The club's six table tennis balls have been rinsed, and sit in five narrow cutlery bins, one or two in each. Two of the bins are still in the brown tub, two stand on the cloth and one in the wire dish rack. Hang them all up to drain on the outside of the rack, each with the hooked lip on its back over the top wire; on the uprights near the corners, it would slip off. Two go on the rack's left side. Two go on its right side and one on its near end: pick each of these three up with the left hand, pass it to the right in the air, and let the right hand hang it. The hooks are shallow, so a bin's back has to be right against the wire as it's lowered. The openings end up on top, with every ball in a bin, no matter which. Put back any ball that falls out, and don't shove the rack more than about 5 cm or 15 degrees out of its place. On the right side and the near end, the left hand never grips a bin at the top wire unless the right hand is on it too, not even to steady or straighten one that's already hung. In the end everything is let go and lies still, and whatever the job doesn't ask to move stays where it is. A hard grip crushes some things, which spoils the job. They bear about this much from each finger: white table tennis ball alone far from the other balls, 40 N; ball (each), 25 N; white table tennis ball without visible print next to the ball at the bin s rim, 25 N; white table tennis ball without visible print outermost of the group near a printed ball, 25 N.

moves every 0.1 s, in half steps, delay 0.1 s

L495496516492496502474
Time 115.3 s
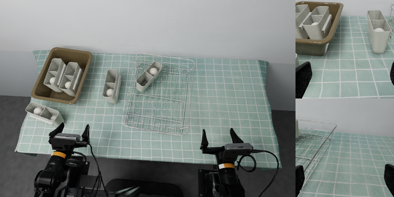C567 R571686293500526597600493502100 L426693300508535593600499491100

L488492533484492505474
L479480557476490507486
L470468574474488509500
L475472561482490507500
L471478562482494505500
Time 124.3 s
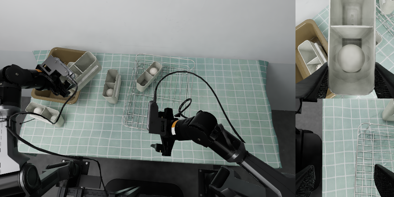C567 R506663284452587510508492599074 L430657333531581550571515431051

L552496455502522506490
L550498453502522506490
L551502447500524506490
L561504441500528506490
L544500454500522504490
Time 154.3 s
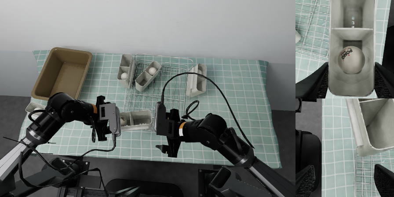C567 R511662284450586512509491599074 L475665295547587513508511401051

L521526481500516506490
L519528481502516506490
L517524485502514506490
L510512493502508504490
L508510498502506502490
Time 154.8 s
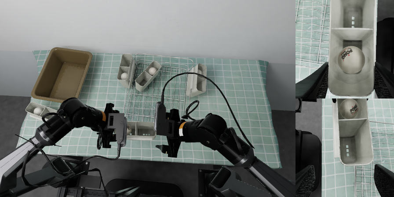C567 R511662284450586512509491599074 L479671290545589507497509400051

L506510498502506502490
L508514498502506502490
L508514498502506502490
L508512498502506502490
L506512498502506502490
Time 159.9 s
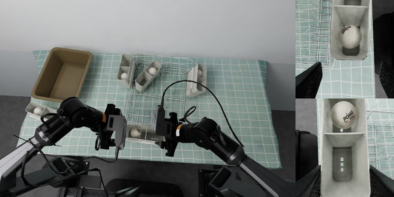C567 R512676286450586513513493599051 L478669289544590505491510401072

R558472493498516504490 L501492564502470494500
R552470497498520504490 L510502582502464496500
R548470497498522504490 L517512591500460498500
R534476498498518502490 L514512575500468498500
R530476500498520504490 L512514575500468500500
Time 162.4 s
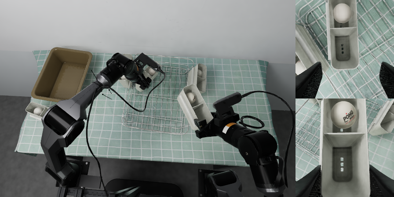C567 R550657297472580553592507539051 L494688352524591533574505433072

R545508526500540506490 L491502519500492502500
R545520526500538504490 L489500513500494502500
R543538524498536504490 L486498507
R543550524496536502490 L486496507
R539564522496534502490 L488496507
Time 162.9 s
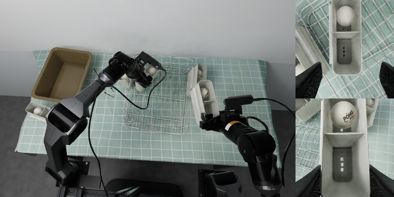C567 R557661301482579558598512513051 L494689354523591534576505436072

R535574522494530500490 L488496507
R529562518496522498490 L490496505
R525564519496518498490 L492496502
R523562517496514498490 L496498500
R521560515496514498490
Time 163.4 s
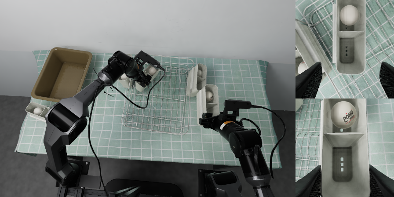C567 R562675304491582556599515495051 L493689355521592534577506437072

R519550513496510496490
R517540511498508496490
R515532511500506496490
R513526509500506496490
R513522509
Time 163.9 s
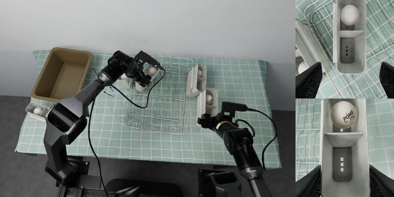C567 R564685305494584554598514488051 L493689355521592534577506437072

R512518507
R510518505498502496490
R510518505
R508518506
R508512506
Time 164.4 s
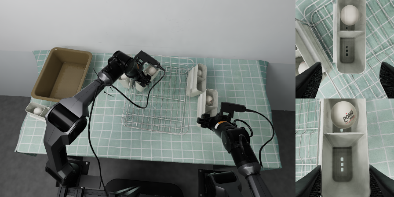C567 R565689306496584554598514486051 L493689355521592534577506437072

R508506504
R508502504
R508502502
R508500502
R508500502
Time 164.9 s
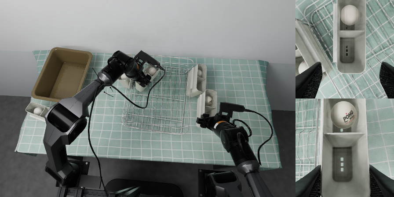C567 R565691306496585553598514486051 L493689355521592534577506437072

R506500502
R504500502
hold
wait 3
R490518503496500504490 L508528504502502502500
R478534505492500506490 L514558507504502504500
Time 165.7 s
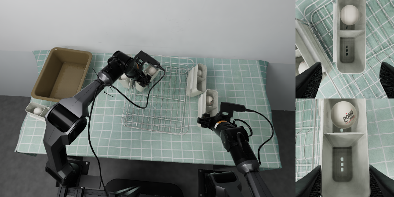C567 R566691307497585553598512486051 L493689355521592534577506437072

R474538505492500508490 L515566509506502504500
R462542504494500506490 L517568511
R454542505 L515564509
R450530509 L511552509
R452522509 L508544508
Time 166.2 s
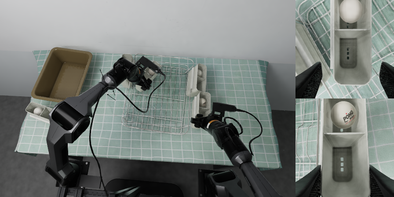C567 R560699308495587549598514485051 L493699357520591536577509437072

R464514506 L508532506
R474512503 L508526506
R484514501 L506520504500502502463
R486516501 L506516502500502502463
R488518501 L506514500500502502477
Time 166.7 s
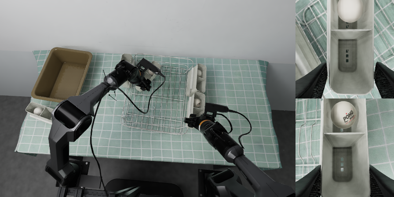C567 R555703309496587549598513483051 L494703357520591537577509437055

R488518501 L506514500498502500485
R490512501 L506514500498502500485
R490508501 L506514500498502500485
R492506498500496500523 L504504502
R492506496498496500523 L504494502
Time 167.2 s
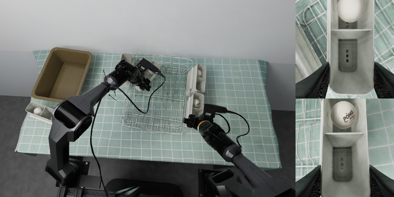C567 R555705310496587550598514483054 L494703358519591537577510436051

R492506496498498500516 L502472500
R498506494 L498452498498498500490
R499496490 L501428484500508500490
R501488488 L505410474504516500490
R501484488 L506404468506522498490
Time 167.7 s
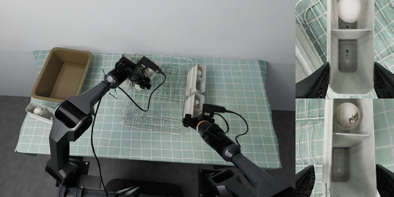C567 R554705309495587550598514485073 L494699357518592535576510435051

R503460480 L505394452510532497490
R505436474 L500392436510540499490
R500416472500496498500 L494408428510544501490
R494410472500492498500 L490432424508542504490
R493422476498492496500 L488456435506536504490
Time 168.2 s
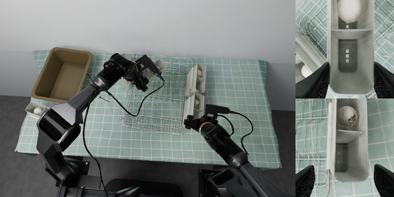C567 R554695305495587550598513486073 L494682348526590535558514420051

R489422479500488496500 L487464437504534504490
R485418481500484494500 L487464437504534502490
R483418483500482494500 L487464437504532502490
R479416483502478494500 L486462435506534502490
R475414483502474494500 L484460431508536500490
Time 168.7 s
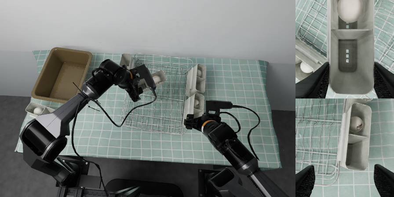C567 R551680303494587549600509496073 L491676336530590531537519409051

R477422485502476494500 L487464437508532500490
R473422487504470494500 L486462435508534500490
R467422490506466494500 L486460433508534500490
R473440491506472496500 L487466447506526498490
R470448496508468496500 L487466447508526498490
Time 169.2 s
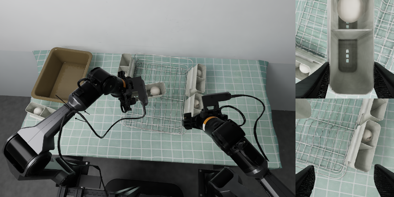C567 R544664302487585551598505517073 L488671325536589528516524404051

R464450498510462493500 L487466445508528498490
R452446499512454491500 L487466441508530498490
R448446499512452491500 L487466443510530497490
R446454497511452489500 L487470449508526496490
R448460493511452489500 L489474455506524496490
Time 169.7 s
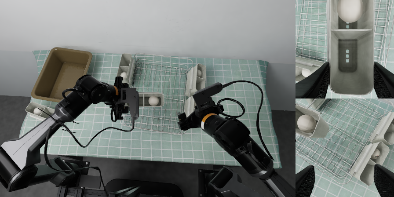C567 R536653302476581553590498544073 L485666316541587527498530405051

R447466491511450487500 L490478460506520496490
R447470489511450487500 L490480464506518498490
R447472487511450487500 L490480466504516498490
R449476485511452487500 L492480466504516498490
R451480485509452487500 L495484474502510496490
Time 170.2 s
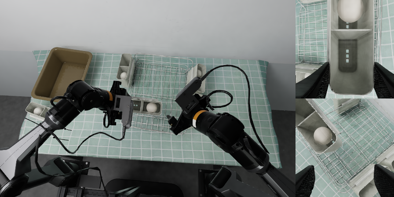C567 R525648301466580549569485571073 L484663311545586525487534407051

R455484484509452485500 L497488480500506496490
R469488488506466492500 L499490486
R473494487507468490500 L499490488
R475498487507468490500 L497490490
R477496489506470492500 L497490490
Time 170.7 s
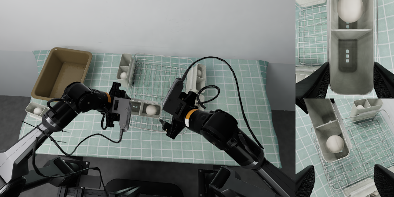C567 R517647300461581544546476585073 L483662309546585524484535408051

R479498491506470494500 L498492492
R479498491508470496500 L498494496
R480498493508470494500
R486498499506480496500
R488502499506482496500
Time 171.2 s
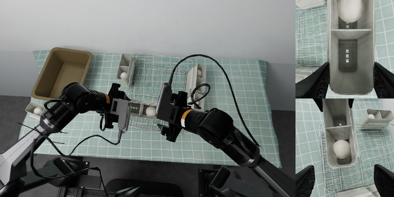C567 R513648298457582539525469592073 L483661307547585523483534408051

R488502501508480498500
R490502501506484498500
R494504500502490500500
hold
hold
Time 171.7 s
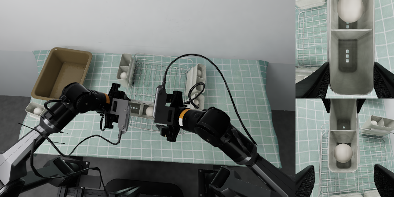C567 R511649298456581538515465593073 L483661307547585523483534408051

hold
hold
R490520509492506500500
R483540519486512497500
R475554523488510497500
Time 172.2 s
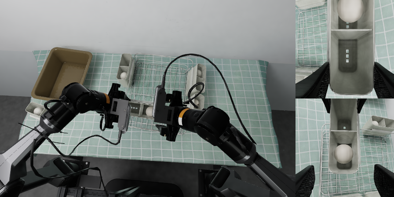C567 R511650299456582536515467593073 L483661307547585523483534408051

R473558525492508498500
R477546521
R481532517
R489518511
R492512506
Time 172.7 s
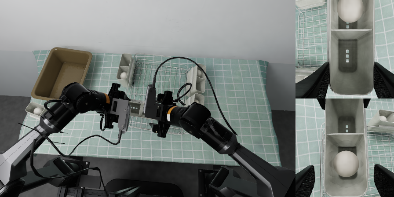C567 R506660303459584534517470594073 L483661307548585523483534408051

R496506502500502502462
R498504502500502502462
R498500500500500502477
R500500500500500500484
R500500500500500500485
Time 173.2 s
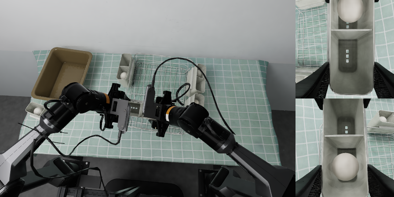C567 R505662303458584534517470594052 L483661307547585523483534408051

R500500500498502500485
L502500500502500500523
L502500500502500500523
L500500502500500500516
hold
hold
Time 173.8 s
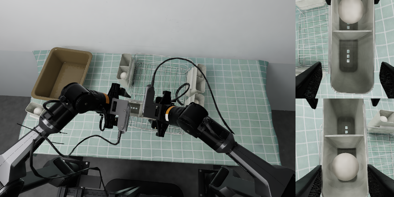C567 R505662303458584534517471594052 L483661307548585523483535408072

L500504500
L500504500
R508496498 L496496498
R514496497 L490486495
R538494492 L479468489
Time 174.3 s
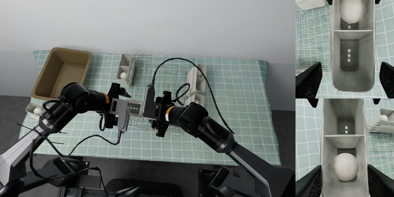C567 R506662303459585534518471594052 L483660307548584524483535408072

R557494487502498500490 L469454482500500500500
R559490481 L455468484504498502500
R551488475500494500490 L449488487506498502500
R539486472496494502490 L436516496504496506500
R530486470494494502490 L426536502503496512500
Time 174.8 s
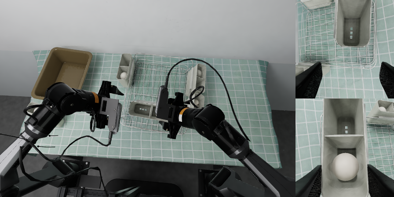C567 R515660301458585533519472594052 L477654306549583528486539409072

R518488469492496502490 L422546506501496514500
R512488469492496502490 L420550508499496516500
R509488475494496504490 L434544506499496514500
R505488478496496504490 L436544505497498514500
R501486478498496504490 L430546508497498514500
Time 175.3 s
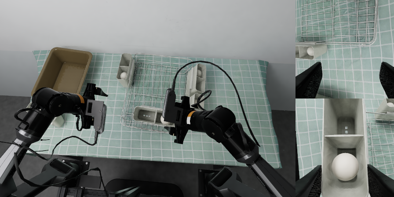C567 R519659296456586527519479596052 L462661309540586531487539409072

R499488476498496504490 L426546510495496516500
R499492476496496504490 L426548508495498516500
R495494474494496504490 L424548508493498516500
R494498472494496504490 L418550506491498519500
R495498480496498504490 L444536503493500514500
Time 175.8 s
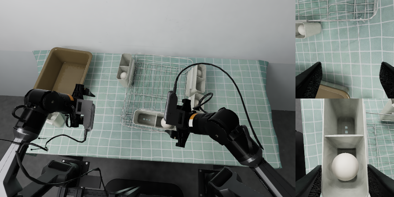C567 R519658292455586524518483597052 L447669312531590531488536408072

R495504480496498504490 L442538501491500515500
R495512476494498504490 L432544504487498517500
R495516474494496504490 L418552506485498519500
R495510480 L440542501487500515500
R493514482498498504490 L438540499485502515500
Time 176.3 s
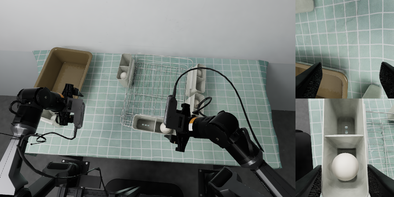C567 R518660288453586519517488598052 L434675315522593529487532406072

R491522482498498504490 L430540502483500517500
R489530481496498504490 L416544505481498519500
R491520484 L440534499485500515500
R491526486498498504490 L438532499485502513500
R489536487498498506490 L430532502485500515500
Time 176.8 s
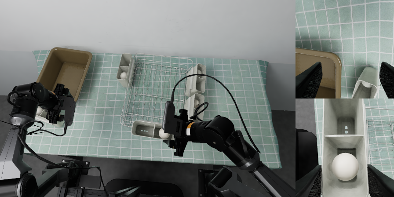C567 R517665285453587516517491598052 L421681316512597522486524404072

R489546485496498506490 L418534504483500517500
R489550485496498504490 L412532507483500519500
R489548487 L410530509483500519500
R489544489500496504490 L416528509483500517500
R489544491500496506490 L416528507483500517500
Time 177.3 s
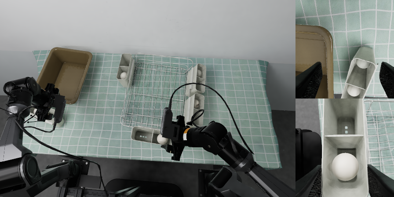C567 R516676282452587512518496598052 L406687318502599513486513402072

R489544491500496506490 L418526506483500517500
R491538490 L428524504483502515500
R494530494 L438520503485502513500
R494524496500496502490 L446518501487502511500
R494520496 L454514499488500509500
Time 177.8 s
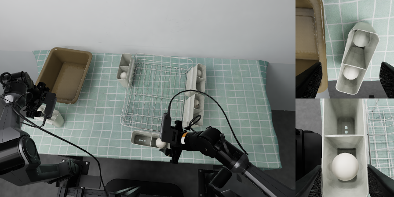C567 R515683280450586511517498598052 L392691320493600504487503401072

R494516496 L462512498488502507500
R496514498 L472510498490502507500
R498514498 L476510497492502504500
R496516496 L478510497492502504500
R496518496 L476510497492502504500
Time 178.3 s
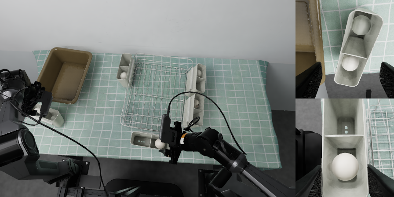C567 R515686280449585510517498599052 L386692321489599501487500401072

R496518496 L476510497492502504500
R496518496 L476510495492502504500
R496514496 L482508495492502504500
R498508498 L488506495494502502500
R498506498 L492506494
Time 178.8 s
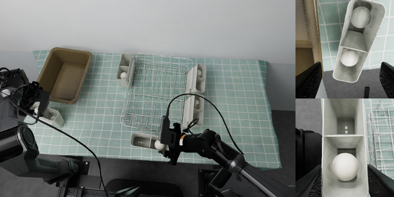C567 R514688280449585510517498599052 L382693322487599499487497401072

R498504498 L494506494
R498504498 L496506496
R498504498 L496506496
R498504500 L496504496
L498502496
hold
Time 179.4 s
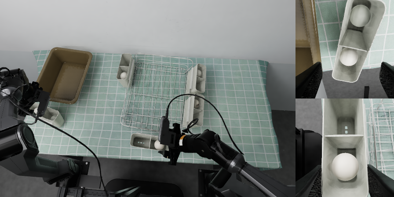C567 R514689280449585510516498599052 L382694322486599498487496401072

hold
hold
R503520512498502498490 L504518494490500495500
R503538524498506494490 L505534490483498489500
R506548538498506496490 L507546486477498485500
R509548548 L509550483477498483500
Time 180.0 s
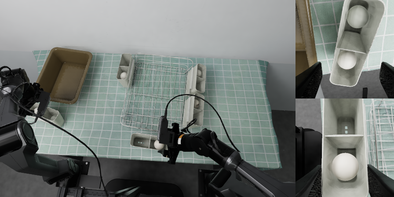C567 R514693281451586509516499599052 L381697321488599492486491401072

R509534552 L509552487481498485500
R507522552 L509554489485498489500
R504512540 L508544494492498492500
R502506530 L506536496
R499508518 L504526496500496498500
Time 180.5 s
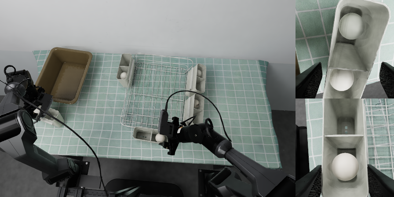C567 R516700289451587508517500598052 L381707319495598481485480403072

R501512510 L504520496
R500516508 L506512498500496500463
R502518506 L506508498500496498463
R504512506 L506506498500498498477
R504510506 L506506498500498498481
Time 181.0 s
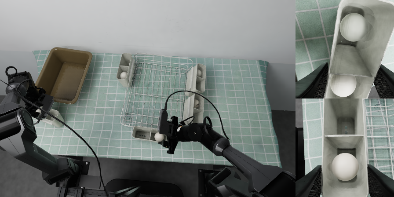C567 R515702290450586509517499599052 L381709319495598481486480403055

R506510504500500496523 L506506496500498498481
R506510502500500496523 L506506496500498498481
R506510502500500496515 L506506498
R506506500 L506506498
R506504498 L506506498
